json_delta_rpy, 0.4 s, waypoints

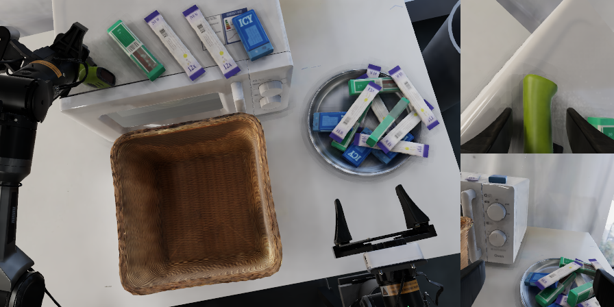R 187 -282 215, 99 6 -11, 6 -100 2, 99. L 518 187 281, 64 0 -77, 53 -72 44, 47. Camera 158 -104 889, 22 6 -97, -16 -98 -10

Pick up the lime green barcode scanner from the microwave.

{"left": {"position": {"x": 6.2, "y": 0.3, "z": -13.5}, "rotation": {"roll": -0.7, "pitch": -0.6, "yaw": -0.3}, "grip": 0.01}}
